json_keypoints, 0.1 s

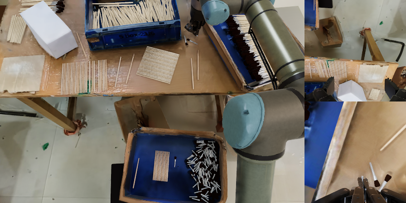R 808 -228 406, 4 -6 -100, -54 84 -7, 3. L 375 435 676, 49 0 -87, 0 100 1, 88. Camera 181 35 1177, 38 -4 -92, -11 -99 0
{"right": {"points": [803.1, -220.6, 525.9, 814.3, -237.3, 407.1, 801.7, -217.9, 405.4]}, "left": {"points": [316.5, 434.0, 781.4, 374.7, 488.3, 676.8, 374.7, 380.7, 676.2]}}

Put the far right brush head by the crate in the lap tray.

{"right": {"points": [802.6, -220.6, 534.3, 813.4, -236.0, 415.3, 802.5, -219.2, 413.9]}}
